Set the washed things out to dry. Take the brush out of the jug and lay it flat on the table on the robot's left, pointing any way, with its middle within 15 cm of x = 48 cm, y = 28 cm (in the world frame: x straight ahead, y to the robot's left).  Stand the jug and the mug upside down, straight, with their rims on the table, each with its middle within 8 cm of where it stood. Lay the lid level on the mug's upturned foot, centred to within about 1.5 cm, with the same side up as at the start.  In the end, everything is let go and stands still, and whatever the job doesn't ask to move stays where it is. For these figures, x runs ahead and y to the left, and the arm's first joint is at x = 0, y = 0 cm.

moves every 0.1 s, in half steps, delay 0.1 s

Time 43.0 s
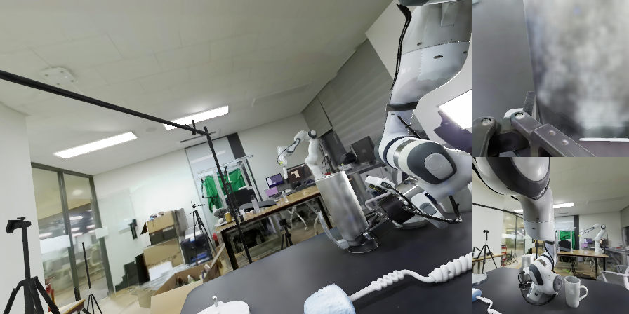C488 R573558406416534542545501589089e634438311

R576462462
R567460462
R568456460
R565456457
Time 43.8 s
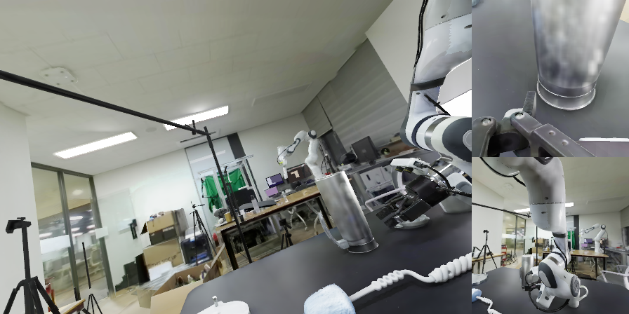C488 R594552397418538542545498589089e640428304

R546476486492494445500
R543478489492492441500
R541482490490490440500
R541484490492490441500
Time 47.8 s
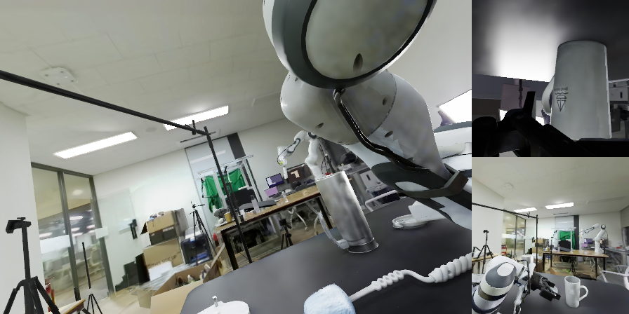C488 R643547384572548550442501582089e534462287

R488496523
R491498516
R497502507
hold
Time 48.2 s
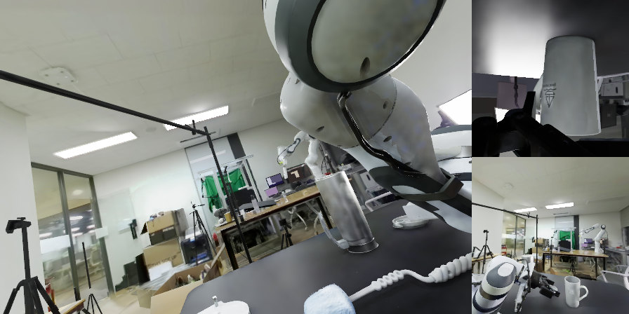C488 R641546387571546553441499581089e534464287

hold
hold
hold
hold
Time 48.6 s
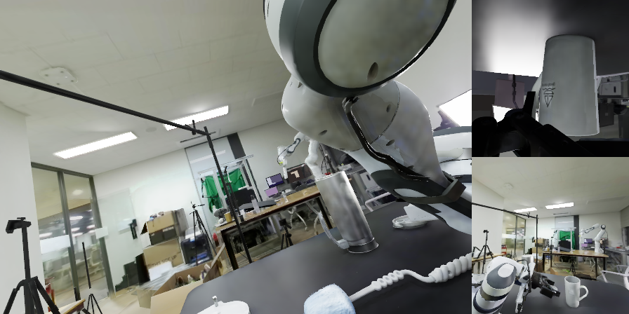C488 R642546387571546553440500580089e534465287

hold
R513504510
R530510521
R549516533499498504500
R566520544
R574524551
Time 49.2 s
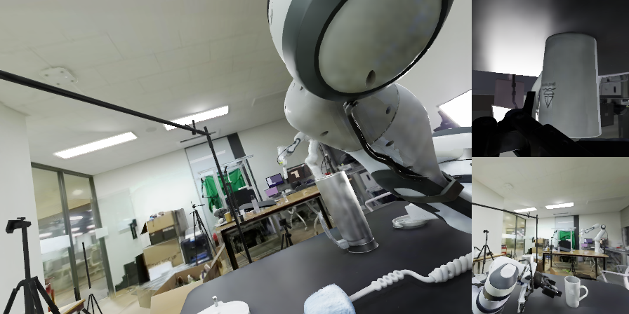C488 R646546390571546553440500580089e537465291

R568528551
R547528543
R536526538497496503500
R528524533497496501500
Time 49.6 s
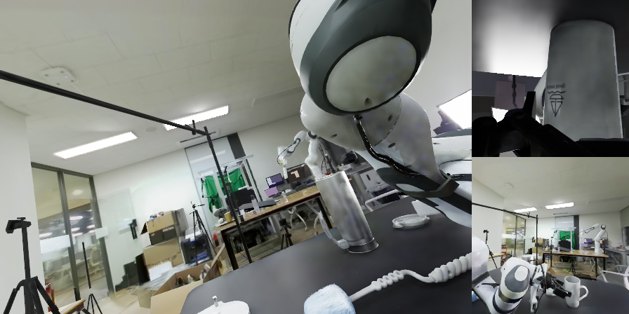C488 R655548395571546553441499581089e544466299

R523522529
R522520526
R521518523
R520516521
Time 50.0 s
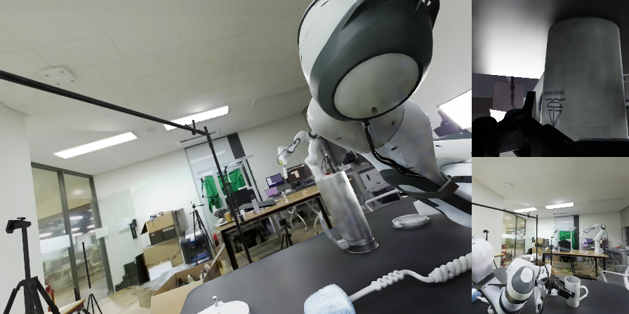C488 R658550398571546553440499580089e548467302

R520514521
R520512521
R520512521
R515510517
